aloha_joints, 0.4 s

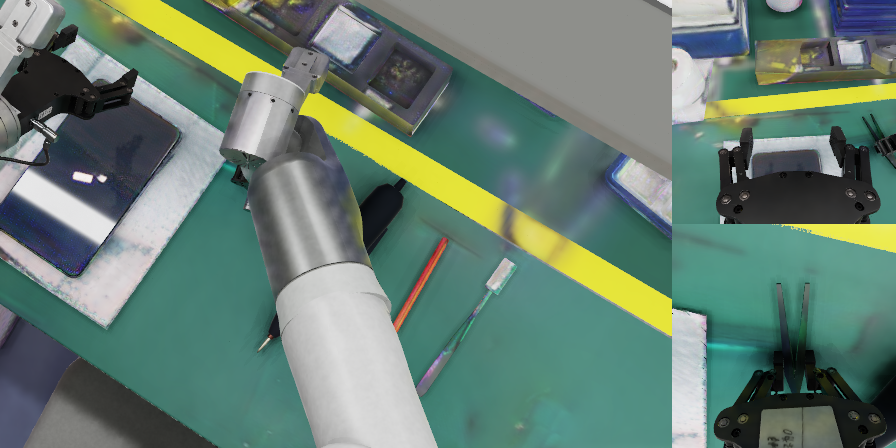R joints 59 -6 -83 -38 129 51 -61, 459 27 11, 0 0 -100, 17 -98 0, 17. L joints 7 21 4 -124 -29 61 9, 459 217 204, 79 -13 -60, -16 -99 1, 70. Camera 224 -173 1207, 19 10 -98, 46 -89 0
[0.122, 0.360, 0.064, -2.173, -0.505, 1.062, 0.159, 1.00, 1.033, -0.099, -1.446, -0.662, 2.252, 0.885, -1.062, 0.25]

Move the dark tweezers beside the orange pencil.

[0.122, 0.360, 0.064, -2.173, -0.505, 1.062, 0.159, 1.00, 1.042, -0.075, -1.431, -0.714, 2.289, 0.880, -1.114, 0.16]
